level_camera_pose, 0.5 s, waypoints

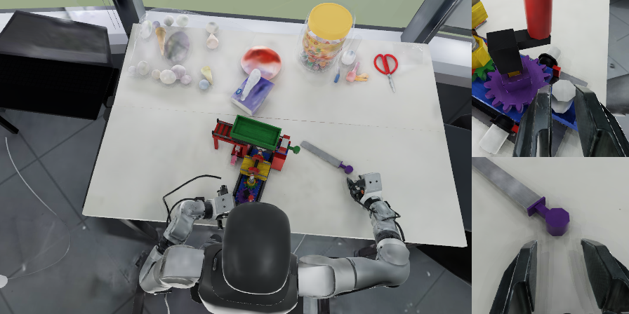R 398 962 331, -15 52 84, 98 -3 19, 35. L 31 947 228, 86 48 16, 17 2 -98, 16. Camera 993, 2 92 39, 100 -2 0
R600741333485552584598497519035 L508737307586548516517502402016

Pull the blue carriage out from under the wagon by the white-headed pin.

L507736307586548516517502402028
